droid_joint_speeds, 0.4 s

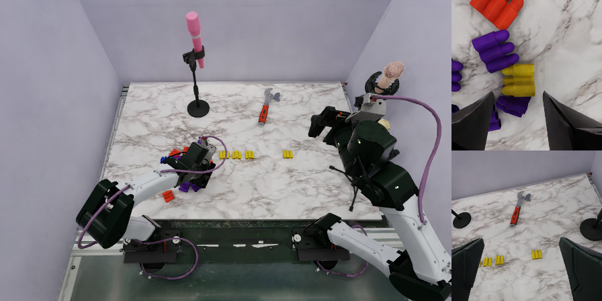R joints 33 45 73 -38 35 17, 242 -251 403, 99 -4 -15, -7 -98 -18, 87. L joints -37 78 40 -22 -3 -8, 230 139 43, 43 -25 -86, -48 -88 1, 53. Camera -174 46 947, 51 -1 -86, -1 -100 0

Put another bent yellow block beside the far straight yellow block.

[0.00, 0.00, 0.00, 0.00, 0.00, 0.00, 0.00, 0.00, 0.02, -0.01, 0.03, 0.00, 0.00, 0.38]
